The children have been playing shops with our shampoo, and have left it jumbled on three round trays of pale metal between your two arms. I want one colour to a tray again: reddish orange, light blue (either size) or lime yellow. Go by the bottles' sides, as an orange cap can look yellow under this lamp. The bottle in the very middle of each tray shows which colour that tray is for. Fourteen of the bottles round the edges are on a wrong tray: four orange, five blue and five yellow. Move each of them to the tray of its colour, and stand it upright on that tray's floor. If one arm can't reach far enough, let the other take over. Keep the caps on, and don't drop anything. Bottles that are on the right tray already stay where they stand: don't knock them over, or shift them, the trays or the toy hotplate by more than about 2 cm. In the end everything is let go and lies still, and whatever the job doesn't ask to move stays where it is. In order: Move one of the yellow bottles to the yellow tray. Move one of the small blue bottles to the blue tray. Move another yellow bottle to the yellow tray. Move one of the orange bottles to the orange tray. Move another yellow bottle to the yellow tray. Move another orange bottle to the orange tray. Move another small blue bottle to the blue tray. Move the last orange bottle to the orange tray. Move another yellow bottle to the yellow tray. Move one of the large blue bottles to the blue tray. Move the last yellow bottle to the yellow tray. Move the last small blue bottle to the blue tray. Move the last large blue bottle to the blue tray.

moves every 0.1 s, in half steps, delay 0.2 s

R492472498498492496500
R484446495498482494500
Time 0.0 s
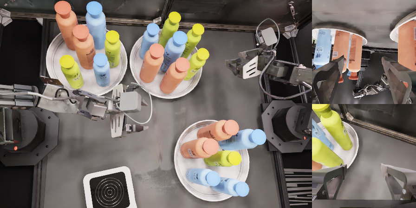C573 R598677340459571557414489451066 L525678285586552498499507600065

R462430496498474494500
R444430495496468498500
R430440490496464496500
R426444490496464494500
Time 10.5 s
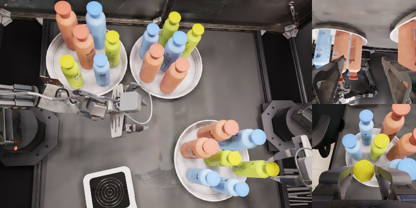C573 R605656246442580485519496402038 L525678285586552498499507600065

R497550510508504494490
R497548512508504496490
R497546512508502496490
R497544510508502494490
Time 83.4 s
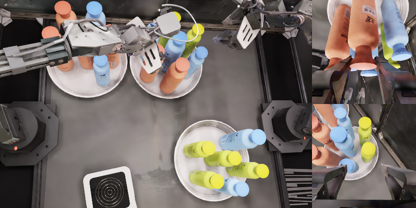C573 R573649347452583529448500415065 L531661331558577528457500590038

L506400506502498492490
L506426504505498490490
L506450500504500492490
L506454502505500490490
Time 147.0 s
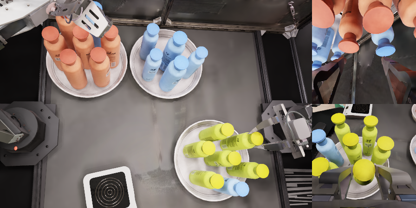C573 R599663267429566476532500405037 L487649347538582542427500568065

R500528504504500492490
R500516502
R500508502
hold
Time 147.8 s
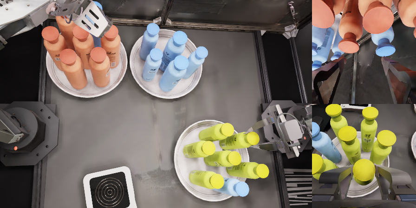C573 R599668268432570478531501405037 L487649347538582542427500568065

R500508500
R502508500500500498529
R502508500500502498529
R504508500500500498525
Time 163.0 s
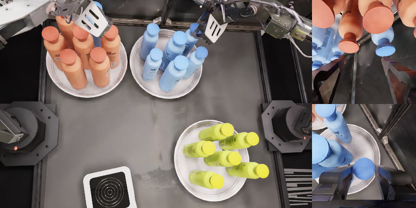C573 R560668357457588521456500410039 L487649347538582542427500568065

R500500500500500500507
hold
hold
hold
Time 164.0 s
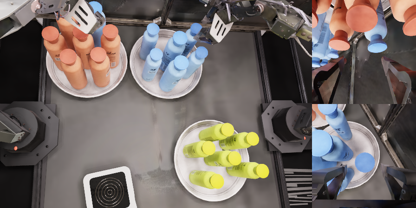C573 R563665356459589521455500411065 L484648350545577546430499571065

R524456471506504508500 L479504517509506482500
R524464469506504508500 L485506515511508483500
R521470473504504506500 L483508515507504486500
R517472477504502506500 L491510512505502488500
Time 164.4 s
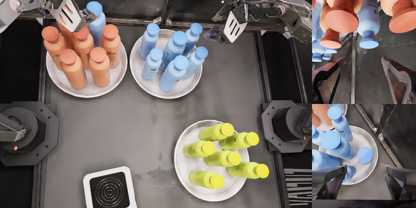C573 R568654352455585526450500413065 L479647354558565549437498577065

R517478481504502504500 L502516508503506490500
R515480481502502504500 L504520506503506490500
R509484486 L502518506498504492500
R505490490 L504520504
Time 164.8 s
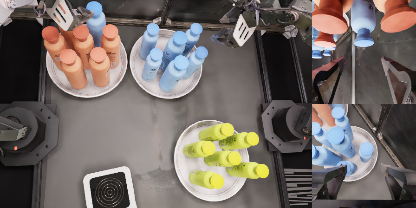C573 R572650348453584529448500414065 L478647357564559550440497580065

R502494494 L508522504
R500494494 L510524505
R500496494 L512526505
R500496494 L512524503
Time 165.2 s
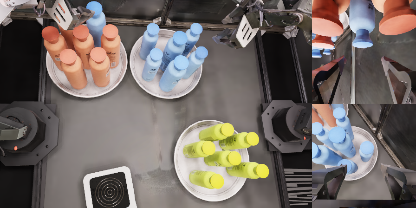C573 R573649348452583529448500415065 L478649358566557550440499580065

R500498496 L510520499
L508514496
L506512494
L506512494
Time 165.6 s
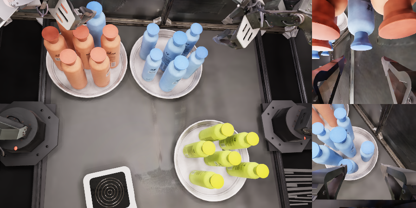C573 R573649347452583529448500414065 L479650359565557550440499580065

L506512494
L504512496
L504508496
L502506498
L502504496
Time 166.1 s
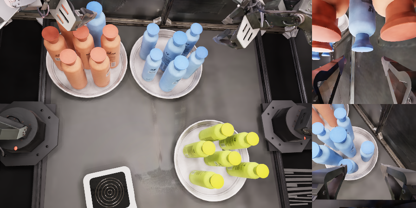C573 R573649347452583529448500414065 L479651359566557549440500580065

hold
hold
hold
hold
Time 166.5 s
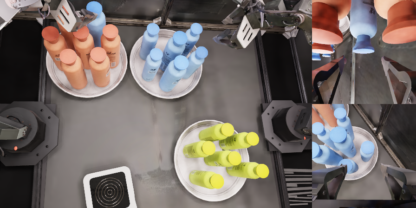C573 R573649347452583529448500414065 L480652359566557549440500580065

L511520511
L525540519
L529546522
L525540519
L513524513500498500460
L506512506500498500460
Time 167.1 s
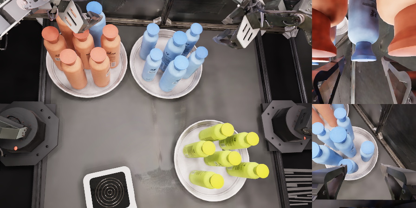C573 R573649347452583529448500415065 L483658361566557549441499581065

L502502502500498500460
L500502500500500500461
L500502502500500500461
L498502502500498500461
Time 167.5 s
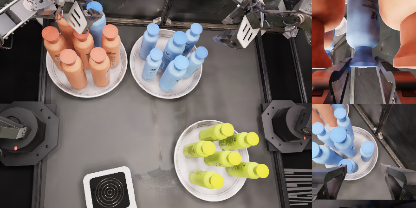C573 R573649347452583529448500415065 L485660362566557549441499580039

L498482502
L498464500
L500428500
L502390502
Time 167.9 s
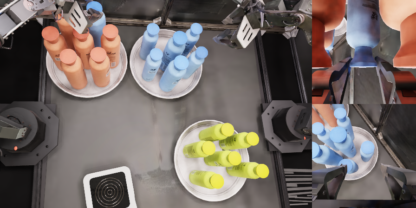C573 R573649347452583529448500415065 L485660362565558549440500580039

L502398506508502496490
L502426506512502497490
L502456506510500497490
L500462506508498496490
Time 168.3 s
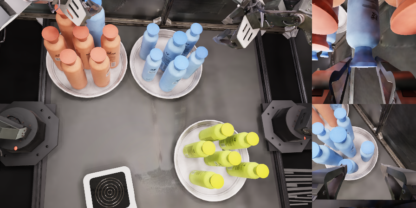C573 R573649347452583529448500415065 L484652362564560547440502580039

L502460506508498494490
L504460506508500494490
L502468504506500494490
L502482502
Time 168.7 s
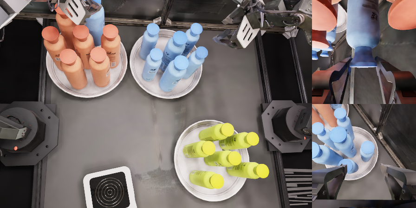C573 R573649347452583529448500415065 L484650362564560548440500580039

L500490502
hold
hold
hold
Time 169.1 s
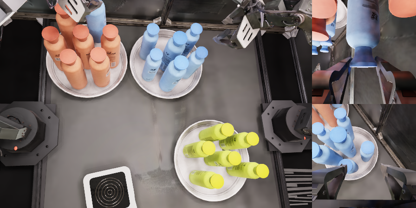C573 R573649347452583529448500415065 L485647362566558549440500580039

hold
hold
L523500513500502500490
L547502526500506500490
L570506532500512502490
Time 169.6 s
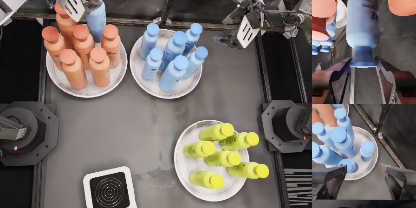C573 R573649347452583529448500415065 L485646363566557549441500580039

L583510528498516502490
L587510520498518502490
L589510515498520500490
L590510511498522502490
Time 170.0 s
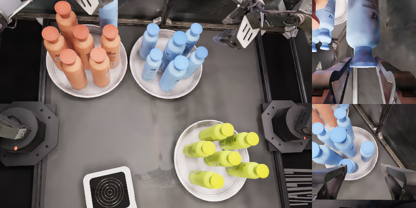C573 R573649347452583529448500415065 L495645368569557545446499584039

L592510507498522502490
L592508505498522500490
L592508503498520500490
L590508501498520500490
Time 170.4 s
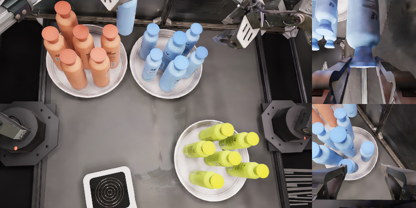C573 R573649347452583529448500415065 L508645370573557538455499589039

L592510499498520502490
L592506493498520502490
L593506489498520502490
L591504481498520500490
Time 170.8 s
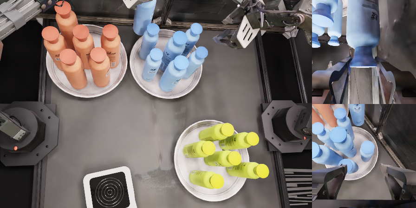C573 R573649347452583529448500415065 L525646371577557528467499594039

L589506475498520500490
L578508462498518500490
L568514455498516500490
L546530462498512500490
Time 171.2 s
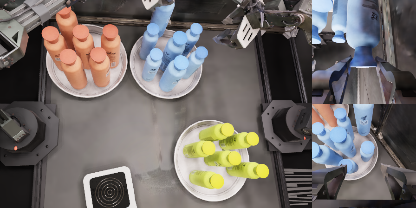C573 R573649347452583529448500415065 L539646369580558519478499597039

L529542473498508500490
L513538485
L505544488
L503544490
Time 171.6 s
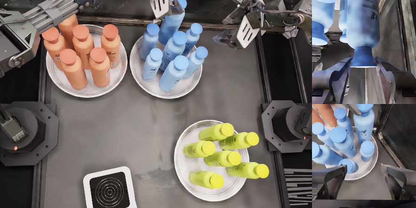C573 R573649347452583529448500415065 L546649365581557514484498599039

L503544490
L503538488
L501532488
L501528488
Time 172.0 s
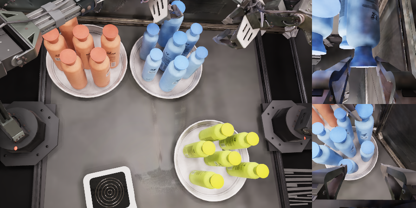C573 R573649347452583529448500415065 L547654365581557514484498599039

L501532488
L501534490
L501534488
L501526490
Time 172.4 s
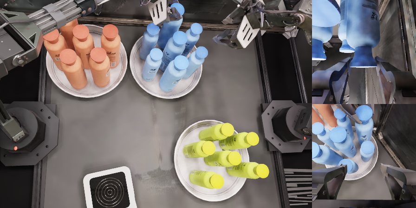C573 R573649347452583529448500415065 L547656365581557514484498599039

L501522490
L501516488
L499518490
L501516488
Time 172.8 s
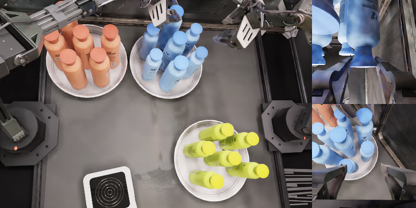C573 R573649347452583529448500415065 L547659365581557514484499599039

L501516488
L500510492
L502506494
L500506492
L500506492
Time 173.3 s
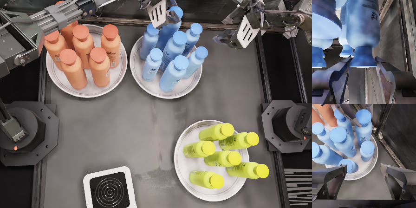C573 R573649347452583529448500415065 L547660364581557513484499599039

L500506494
L500506494
L500504494
L498504496
L500504496
hold
L500504498
hold
L500504498
L500504498
hold
L500502498500500500527
L500502498500500500527
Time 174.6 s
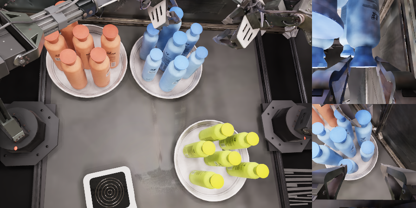C573 R573649347452583529448500415065 L547660364581557513484499599039

L500502500500500500524
L499494510502498498507
L497494512
L497494512
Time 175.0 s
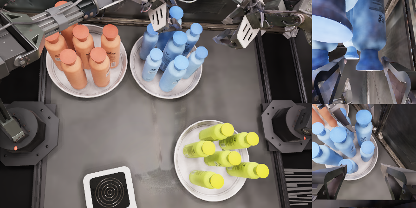C573 R573649347452583529448500415065 L547661362581558512486500599064

L497496512
L470466506500492502500
L446440499500488504500
L428422494499480510500
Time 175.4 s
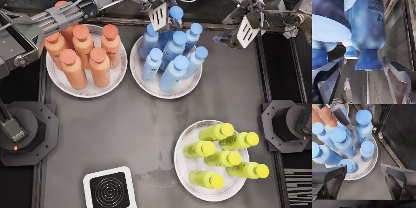C573 R573649347452583529448500415065 L547661362581557512485500599064

L422424494499474514500
L420442492499472516500
L418458492499472518500
L418464492497470520500
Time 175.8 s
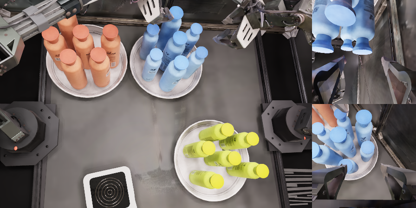C573 R573649347452583529448500415065 L535650363574563522471501596064

L420466492495468520500
L418468492493468520500
L420468490493468518500
L424470492493470516500
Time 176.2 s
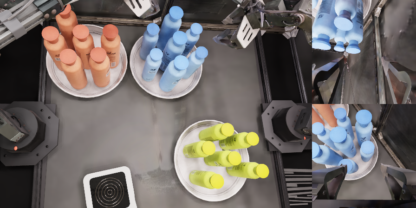C573 R573649347452583529448500415065 L523644363563571532454501589064

L434470497495474514500
L452476498495482510500
L460476500498484506500
L464478504498484506500
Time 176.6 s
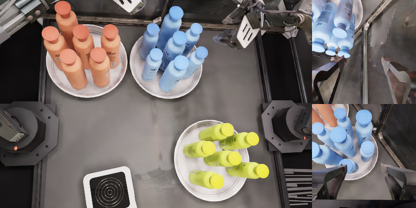C573 R573649347452583529448500415065 L509640361548579538437501578064

L466478504500486504500
L472480505500490504500
L482484505502492502500
L484486505502492500500
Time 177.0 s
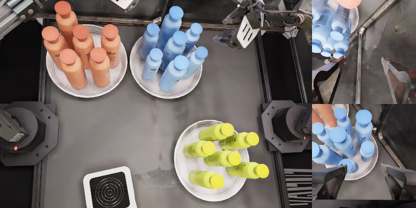C573 R573649347452583529448500415065 L504638360542582539432500573064

L484484505502492500500
L482486503500492502500
L480486505500492502500
L482486505500492500500
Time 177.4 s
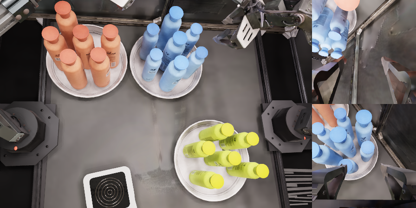C573 R573649347452583529448500415065 L501637360540582540429500570064

L488486505
L492490506
L494490506
L496492506
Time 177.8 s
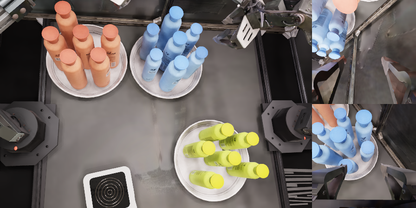C573 R573649347452583529448500415065 L499636360538583540427501568064

L496492506
L496492506
L498492504
L498496504
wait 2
